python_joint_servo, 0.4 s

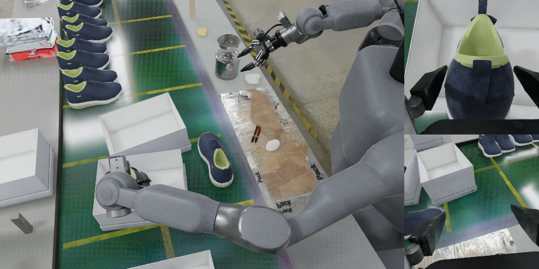R joints -144 25 107 135 87 -33 8, 422 -340 260, 77 20 -60, 26 -97 0, 88. L joints -14 -59 38 -41 -20 20 70, 708 215 133, 23 -51 -83, -92 -39 -2, 88. Camera 367 700 1039, 13 -63 -76, -98 -20 0
right.servo_j([-2.512, 0.443, 1.871, 2.354, 1.525, -0.570, 0.146])
right.gripper.move(0.088)
left.servo_j([-0.253, -1.028, 0.661, -0.710, -0.353, 0.350, 1.214])
left.gripper.move(0.088)

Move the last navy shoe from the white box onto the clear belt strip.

left.servo_j([-0.250, -1.028, 0.665, -0.716, -0.348, 0.355, 1.211])
